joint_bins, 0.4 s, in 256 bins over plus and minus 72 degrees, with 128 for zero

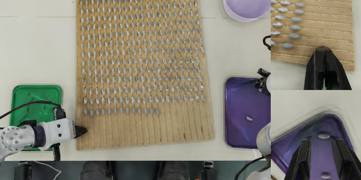R joints -82 -50 77 83 103 74 -1, 318 -330 28, 15 -7 -99, -50 -87 -2, 27. L joints -51 90 -93 -13 -46 -20 -27, 196 137 16, 16 -75 -64, -98 -19 -2, 0. Camera 146 12 721, 22 -1 -98, 2 -100 1

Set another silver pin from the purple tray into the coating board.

128 128 129 128 127 128 129 80 128 128 128 128 128 128 128 0
